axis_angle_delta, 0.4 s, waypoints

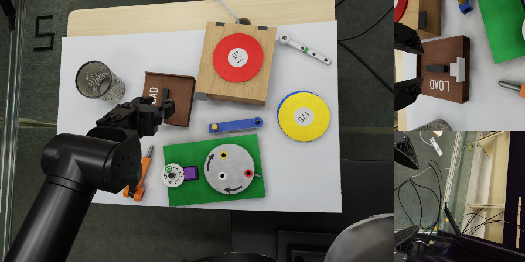R 486 -335 195, 79 22 -57, 27 -96 0, 92. L 301 445 96, 45 -6 -89, 13 99 0, 40. Camera 147 216 865, 10 17 -98, 3 -99 -17

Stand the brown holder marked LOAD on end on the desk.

left position: 1.5 0.4 -5.2; rotation: -0.17 0.91 0.38 0.4; gripper: 4.0
